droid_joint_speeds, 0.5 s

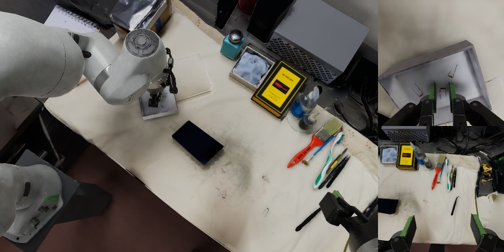R joints -2 -62 -8 -159 -5 125 -6, 352 -358 388, 47 0 -88, 1 -100 0, 87. L joints -19 14 0 -146 -1 161 -133, 429 150 18, 0 0 -100, 90 43 0, 23. Camera 212 -93 997, 18 11 -98, 52 -85 0

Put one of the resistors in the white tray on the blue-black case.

[0.00, 0.00, 0.00, 0.00, 0.00, 0.00, 0.00, 0.00, 0.00, 0.03, 0.00, 0.01, 0.00, 0.02, 0.00, 0.75]
